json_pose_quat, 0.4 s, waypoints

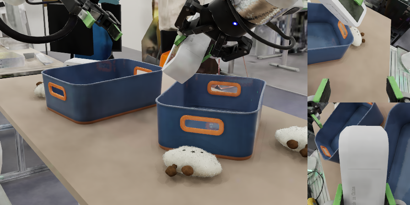R 491 -171 201, -1 84 -55, 74 -37 -57, 47. L 420 44 214, 3 -89 -46, -88 -24 41, 73. Camera 34 -756 327, 51 80 -30, 84 -54 1
{"right": {"position": [0.491, -0.171, 0.201], "rotation": [0.436, -0.806, -0.354, -0.188], "gripper": 0.047}, "left": {"position": [0.420, 0.044, 0.214], "rotation": [0.440, 0.737, -0.430, 0.280], "gripper": 0.073}}

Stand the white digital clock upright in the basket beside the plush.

{"right": {"position": [0.462, -0.123, 0.209], "rotation": [0.550, -0.724, -0.331, -0.250], "gripper": 0.007}, "left": {"position": [0.439, 0.022, 0.227], "rotation": [0.550, 0.692, -0.361, 0.297], "gripper": 0.074}}
